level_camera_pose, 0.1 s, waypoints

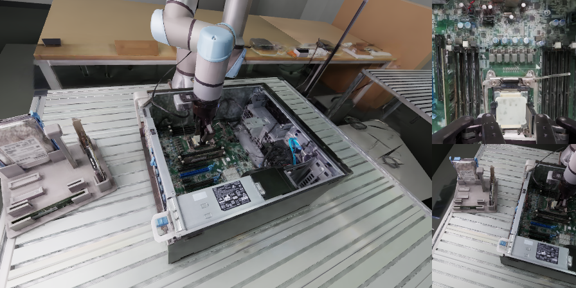R 29 454 442, 0 100 0, -39 0 92, 40. Camera 500, 13 73 67, 98 -18 0
R507614360500600500461500592040

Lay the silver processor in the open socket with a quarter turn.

R507614360500600500461500592000
